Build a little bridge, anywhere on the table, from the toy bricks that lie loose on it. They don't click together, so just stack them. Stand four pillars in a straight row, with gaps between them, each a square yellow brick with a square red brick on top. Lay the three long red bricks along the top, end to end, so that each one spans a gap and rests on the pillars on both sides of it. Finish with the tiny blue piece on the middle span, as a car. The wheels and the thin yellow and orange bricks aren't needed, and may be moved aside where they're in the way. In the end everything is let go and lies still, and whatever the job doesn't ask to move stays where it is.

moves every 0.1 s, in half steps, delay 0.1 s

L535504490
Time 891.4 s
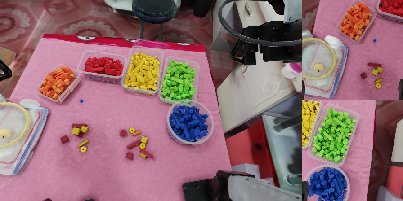C563 R564566314494587549599499512098 L428569292493590543599500516098

L570508479498498501500
L609524464493496499500
L626538452488492497500
L628556457481486498500
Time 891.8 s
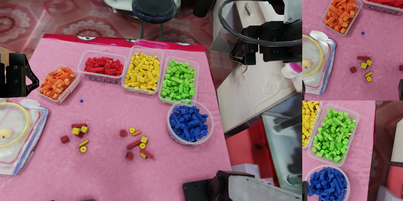C563 R564566314494587549599499512098 L442573288496592539600500509098

L625566473478482500500
L602556481483478502500
L584544486487476502500
L549530500496476502500
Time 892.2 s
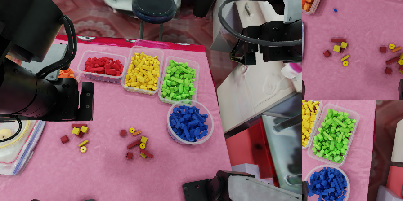C563 R564566314494587549599499512098 L465583283497596526600501507098

L524524517500480500500
L502522521499486498500
L494522521496494497500
L494514514
